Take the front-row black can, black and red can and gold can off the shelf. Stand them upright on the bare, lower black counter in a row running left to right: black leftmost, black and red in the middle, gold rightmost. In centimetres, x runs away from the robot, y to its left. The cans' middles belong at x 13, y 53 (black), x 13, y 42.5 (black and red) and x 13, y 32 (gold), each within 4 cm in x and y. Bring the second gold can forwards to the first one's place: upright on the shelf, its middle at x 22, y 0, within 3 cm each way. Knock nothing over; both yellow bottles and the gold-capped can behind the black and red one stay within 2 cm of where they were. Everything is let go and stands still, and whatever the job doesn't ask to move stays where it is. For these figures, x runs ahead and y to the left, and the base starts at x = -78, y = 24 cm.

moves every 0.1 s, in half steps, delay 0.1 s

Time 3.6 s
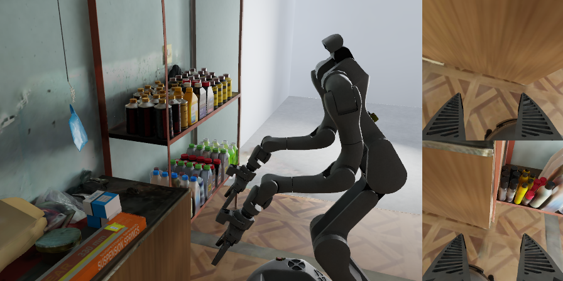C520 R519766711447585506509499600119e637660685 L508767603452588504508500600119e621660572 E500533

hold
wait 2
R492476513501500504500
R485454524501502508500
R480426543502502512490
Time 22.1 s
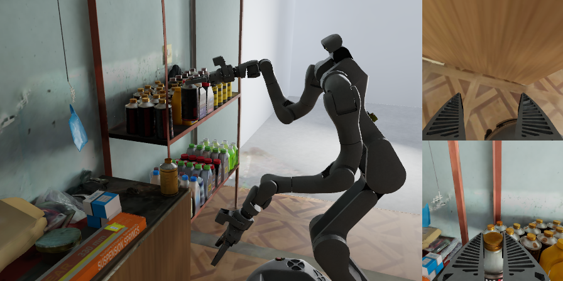C520 R468610749402521505505499600040e596646729 L507767602452588504508500600119e621660572 E500533

R546462482e533478554
R524474499e518488528
R507482507
R503484506
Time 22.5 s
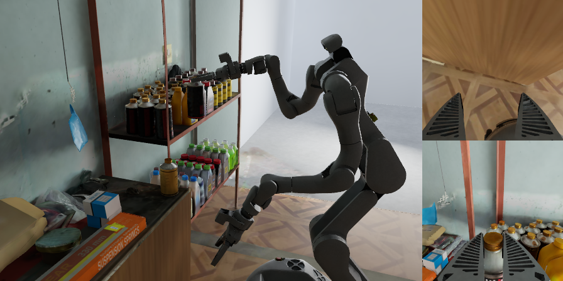C520 R474606745403523504503498600040e601643737 L507767602452588504508500600119e621660572 E500533

R501484504
R501484504
R501484504
R503488504
R502492502
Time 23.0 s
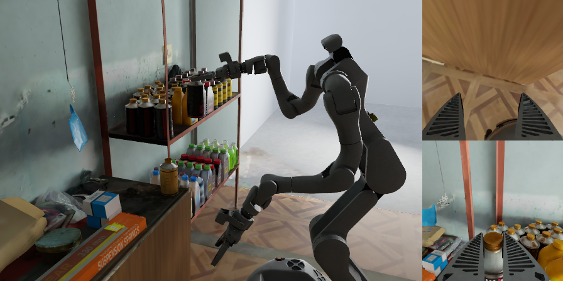C520 R474605745402522504504498600040e601643738 L507767602452588504508500600119e621660572 E500533

R502496502
R500496500
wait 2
R493504491e502502498
R473520465498494500490e503508490
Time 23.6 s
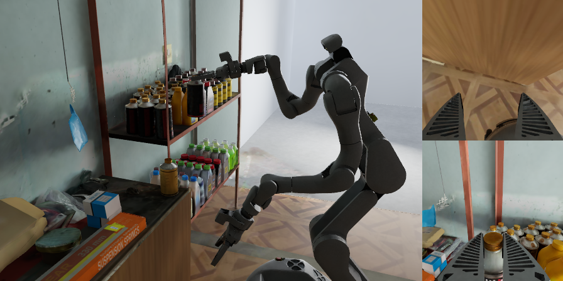C520 R474604746402521505504498600040e601643737 L507767602452588504508500600119e621660572 E500533

R451544432494488499490e503516479
R432568400492482497490e504522469
R426582371494478497490e507526463
R431590348496474499490e513528458
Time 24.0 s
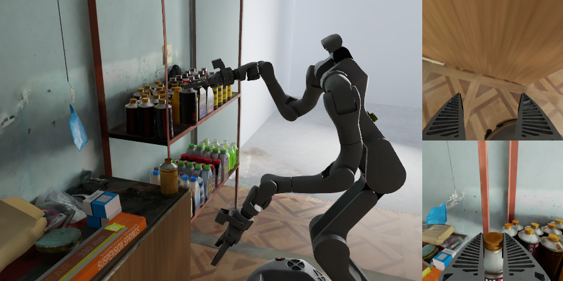C520 R465612732402522496496500600040e601646734 L507767602452588504508500600119e621660572 E500533

R443594328496470501490e518530455
R462596315500468502490e522528455
R482590317503468504490e525526458
R500578333503472504490e524520465
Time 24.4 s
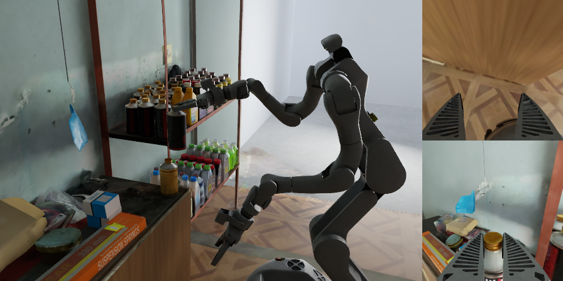C520 R454631696406522476475501597040e604651725 L507767602452588504508500600119e621660572 E500533

R511560367503478504490e519514473
R511534418502486502490e512508484
R504512469e503502492
R499502494
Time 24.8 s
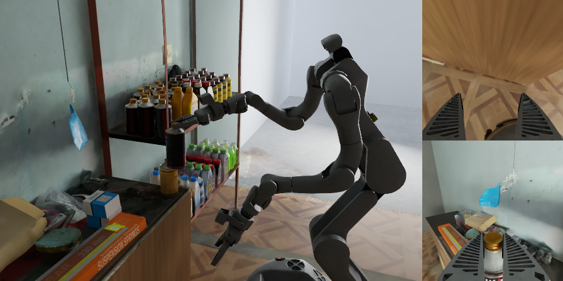C520 R456644668411521460459498591040e608655720 L507767602452588504508500600119e621660572 E500533

hold
hold
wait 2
R496502501e500500498
R481514509498504500490e497500494
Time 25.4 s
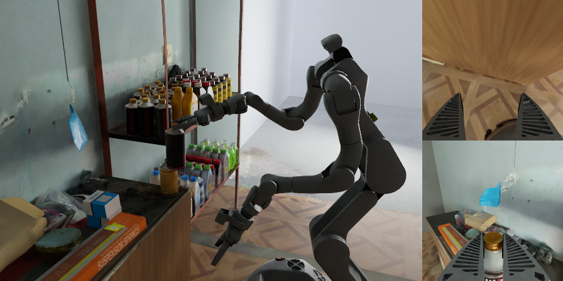C520 R455645668411521460459498591040e608655720 L507767602452588504508500600119e621660572 E500533

R460534519494510499490e494502485
R445554527494514499490e491504477
R438570532494518499490e488504471
R435584531494520499490e486504468
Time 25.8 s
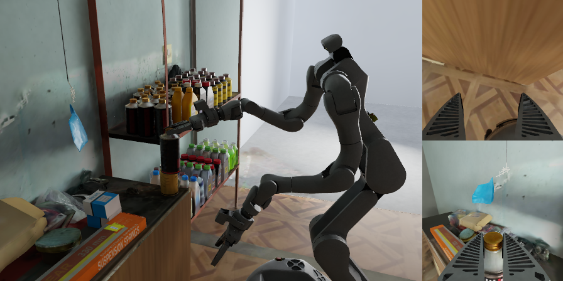C520 R447654672408520466466501594040e606655716 L507767602452588504508500600119e621660572 E500533

R439596528496520499490e485504464
R449604525498520500490e485502460
R460604517500518500490e485502460
R471600508502516500490e483500462
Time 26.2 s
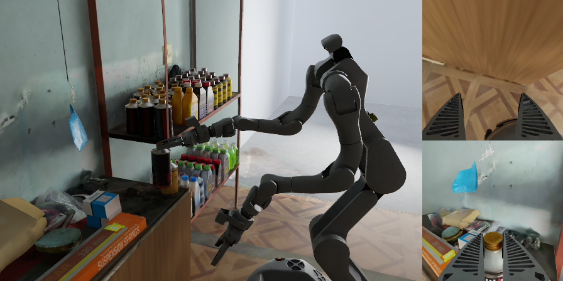C520 R435675677404521479479503598040e603656709 L507767602452588504508500600119e621660572 E500533

R480588503504514501490e483498464
R488574500506510501490e486498468
R494558497506508501490e488498473
R497542496504504501490e491498481
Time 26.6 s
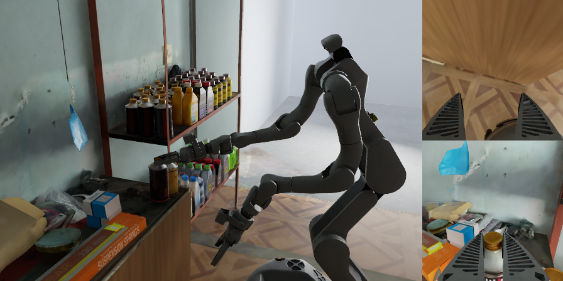C520 R432692678403521487487500599040e601656703 L507767602452588504508500600119e621660572 E500533

R499522496e494498489
R500506500e499498496
R499498496
R500496498
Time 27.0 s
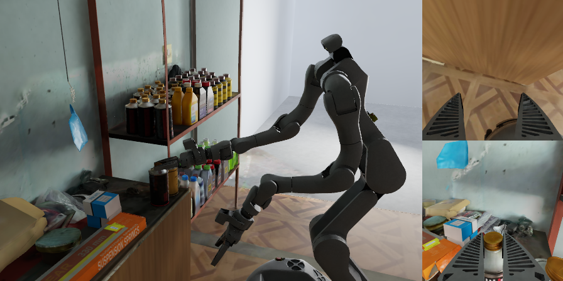C520 R432698678403521489489498599040e600656700 L507767602452588504508500600119e621660572 E500533

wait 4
R500500498
R500502498
R500502500502502500517
R502500500500502500517
R502500500500500500516
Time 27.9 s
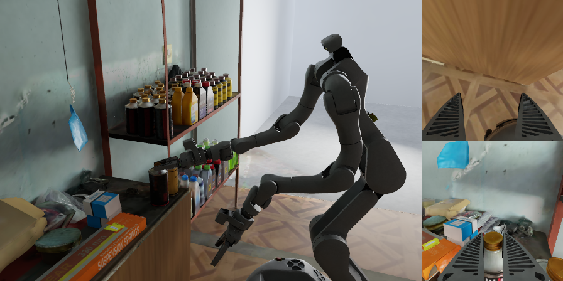C520 R431697677403520490489498599046e599656700 L507767602452588504508500600119e621660572 E500533

R504512501
R504514503
R504512503
R503510504
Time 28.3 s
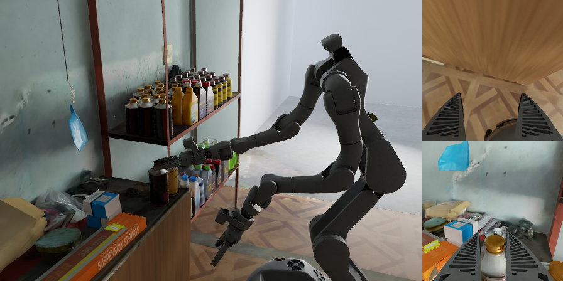C520 R431696677403520489489498599055e600656700 L507767602452588504508500600119e621660572 E500533

R523492507
R544472510
R566452530
R583442546
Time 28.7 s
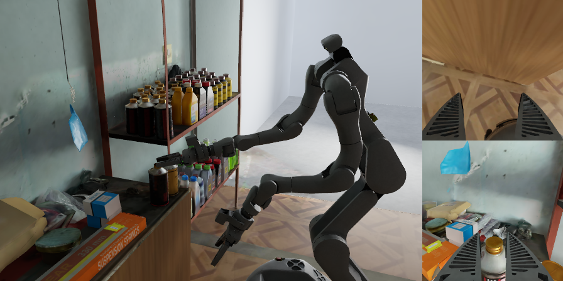C520 R434693678403520490489497599055e603657703 L507767602452588504508500600119e621660572 E500533

R581438560501498496500
R575440565
R562438575
R556440575
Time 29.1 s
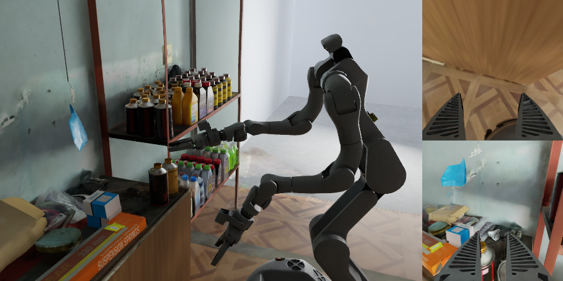C520 R448678690403520489489498599055e618658716 L507767602452588504508500600119e621660572 E500533

R545438579501496496500
R539438580501496496500
R527434583
R521438582
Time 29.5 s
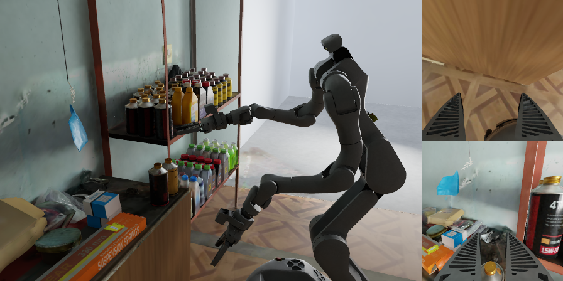C520 R457662709403522489488498599055e625653730 L507767602452588504508500600119e621660572 E500533

R511436585501498496500
R503436586501496496500
R487430586
R475428588
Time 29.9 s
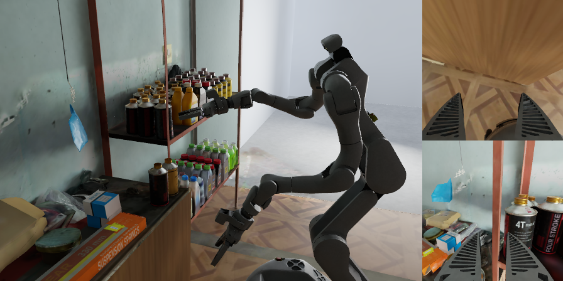C520 R458648727404523487486498599055e623646741 L507767602452588504508500600119e621660572 E500533

R456422578502500498500
R439418571
R435424541
R440434518502498502500
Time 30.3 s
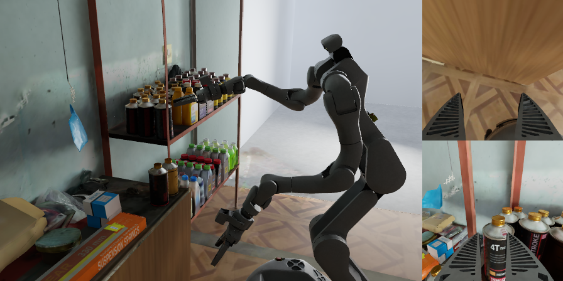C520 R449635742404525487486497599055e611638747 L507767602452588504508500600119e621660572 E500533

R466458504
R487474508
R498496502
R500504498
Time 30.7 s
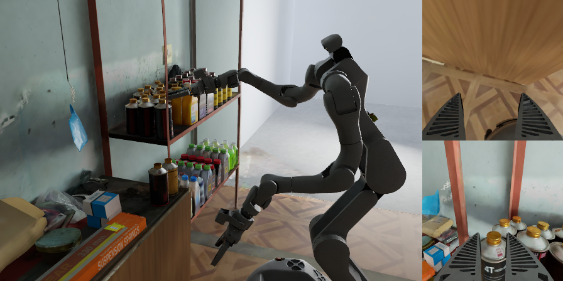C520 R443628743404524486485497599055e603634749 L507767602452588504508500600119e621660572 E500533

R502504498
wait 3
R494508499500500498500
R486514498
R480512499
R477508497498500500500
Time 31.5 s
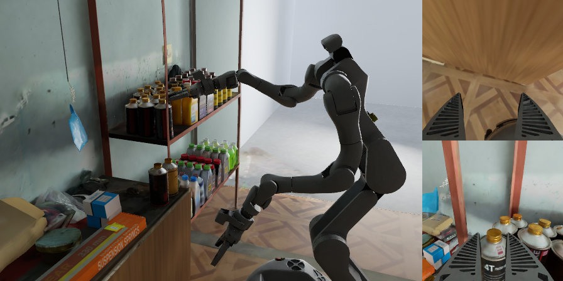C520 R442631743404526486485497599055e602634748 L507767602452588504508500600119e621660572 E500533

R477504497
R477502497
R475502497
R475502495
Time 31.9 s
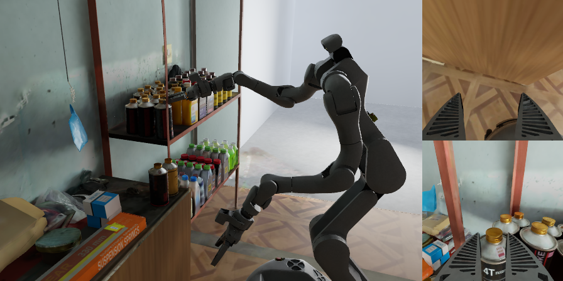C520 R437634742405527486485497599055e598634746 L507767602452588504508500600119e621660572 E500533

R475500495
R475500495
R479496497
R486492498
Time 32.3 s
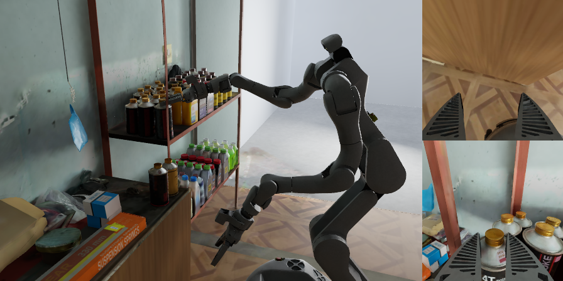C520 R433636742405527486485497599055e595634745 L507767602452588504508500600119e621660572 E500533

R492492499498500502460
R496494499498500502460
R497496496498500500460
R499496496498500500460
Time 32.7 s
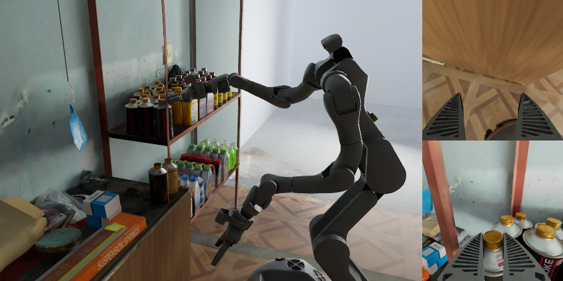C520 R432636742404526486485498599041e594634744 L507767602452588504508500600119e621660572 E500533

R499494496500500500460
R499488496
R499480496
R506462501
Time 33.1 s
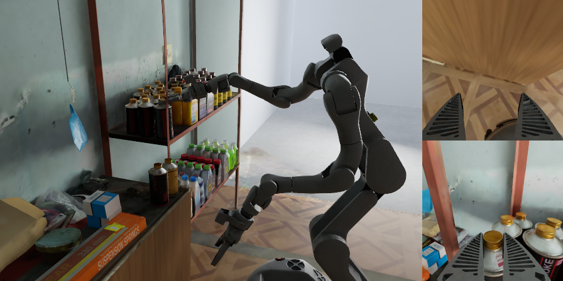C520 R432636742405527486485498599041e593634744 L507767602452588504508500600119e621660572 E500533

R513444504
R540424513
R563416516
R579432504
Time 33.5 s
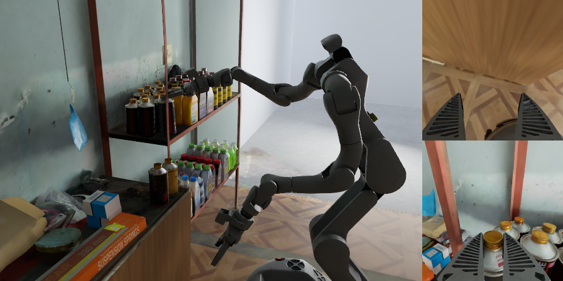C520 R435629742405527486485499599041e594632746 L507767602452588504508500600119e621660572 E500533

R585446489
R585448475
R582450467
R580450461
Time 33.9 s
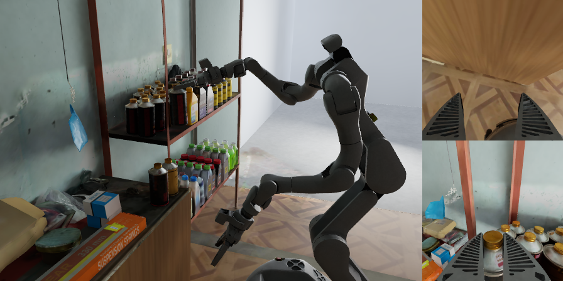C520 R454615741405527486485498599041e602631751 L507767602452588504508500600119e621660572 E500533

R577446458
R565452459
R552456465e527484521
R528470482e529482522
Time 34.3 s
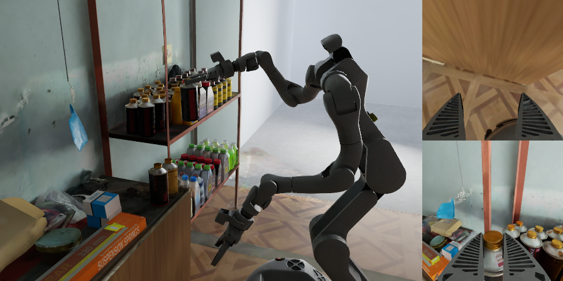C520 R467607734405528486485498599041e604632751 L507767602452588504508500600119e621660572 E500533

R508480503
R501484508
R501482504
R501482504
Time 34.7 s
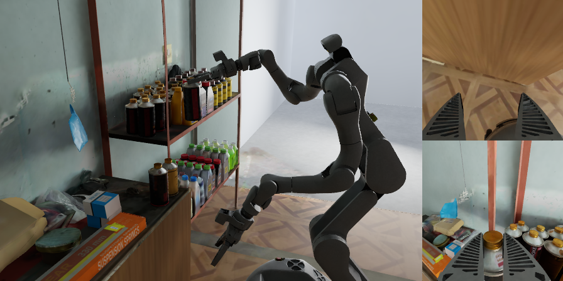C520 R470606731405528486484498599041e607630753 L507767602452588504508500600119e621660572 E500533

R501482504
R500486502
R502492502
R502494502
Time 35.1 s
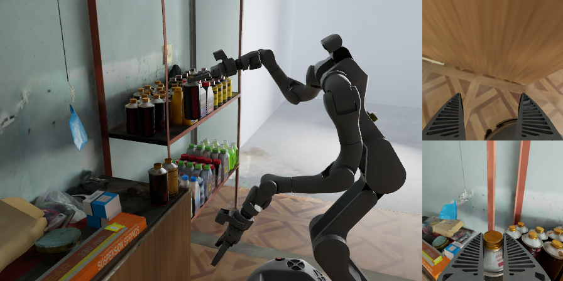C520 R470604731405527486485498599041e607630754 L507767602452588504508500600119e621660572 E500533

R500496500
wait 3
R496506497e501506494
R483526490496500499490e494518485
R467552476492500497490e486532470
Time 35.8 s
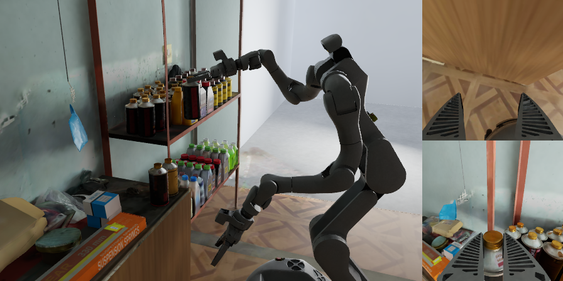C520 R469605731405527486485498599041e607631752 L507767602452588504508500600119e621660572 E500533

R450574458491498495490e476544453
R439588433491496495490e468550438
R433592402490494497490e464554424
R432590366492490497490e463552414
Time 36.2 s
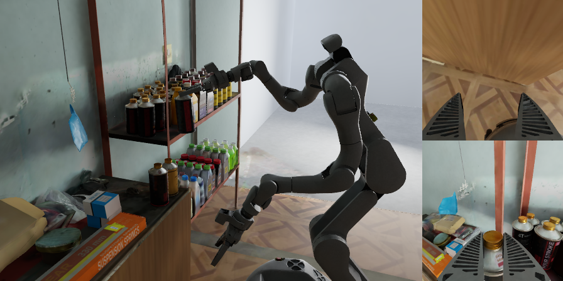C520 R459623721406530484484503599041e602639743 L507767602452588504508500600119e621660572 E500533

R438580335494486499490e459544406
R447558311496482503490e461536402
R459536296499480504490e463528402
R472516290501480508490e465518406
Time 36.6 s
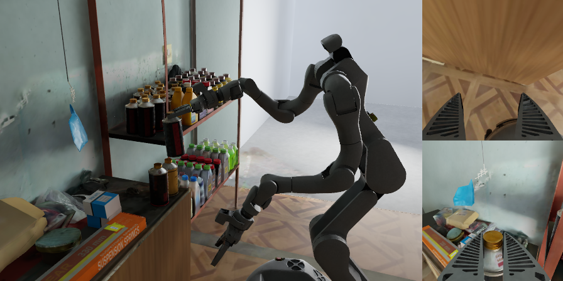C520 R447641687409531474474504596041e595648725 L507767602452588504508500600119e621660572 E500533

R486496302503480510490e473512415
R498484329503482510490e478506428
R503478369503486510490e485502446
R503480419501490508490e492500467
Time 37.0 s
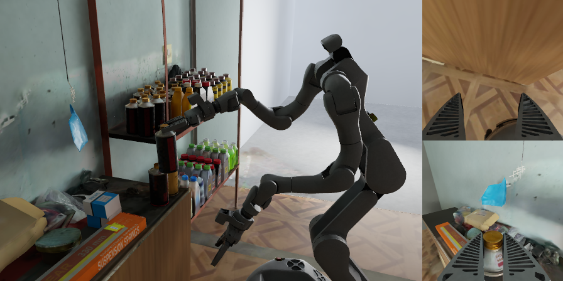C520 R445643653411528464463500593041e590651710 L507767602452588504508500600119e621660572 E500533

R500486468e496498484
R499494492
R501496496
R501496496
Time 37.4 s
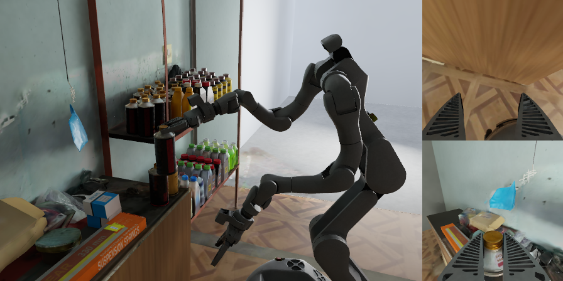C520 R445641643412526461459498591041e589651707 L507767602452588504508500600119e621660572 E500533

R501496494
R501496494
R501496496
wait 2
R496504501500502500490e499498496
R479514509498504498490e499498490
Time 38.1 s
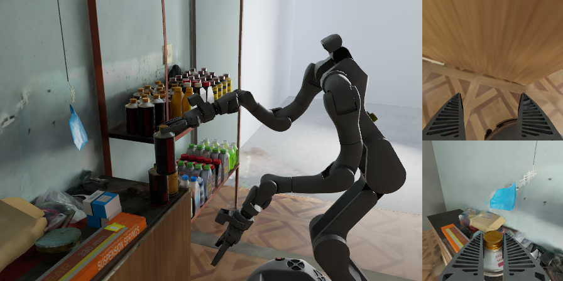C520 R445641643412525461459498591041e589651706 L507767602452588504508500600119e621660572 E500533

R458528520494508499490e496498484
R441542528492512499490e495498478
R432560533492516499490e494498472
R431578529492516499490e494496467
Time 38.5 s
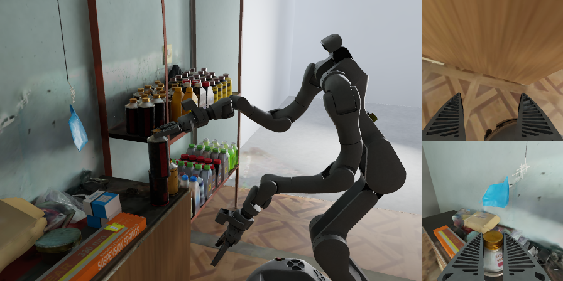C520 R436649647409525466465501594041e588651703 L507767602452588504508500600119e621660572 E500533

R433590529494514499490e493496463
R443600526498514498490e491494461
R456606518500512500490e493494461
R471608508502508500490e493492461
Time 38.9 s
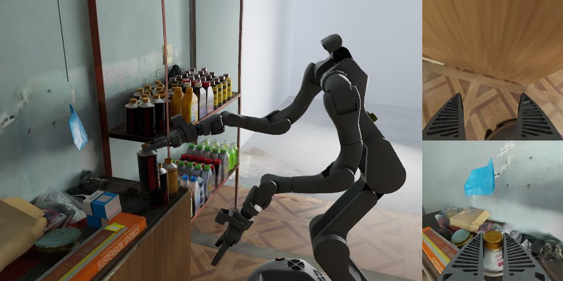C520 R423668654406525475475504597041e587650695 L507767602452588504508500600119e621660572 E500533

R484604500504506501490e493492463
R496594488504502501490e495492464
R504580483504500501490e496492468
R508566483504498501490e497492474
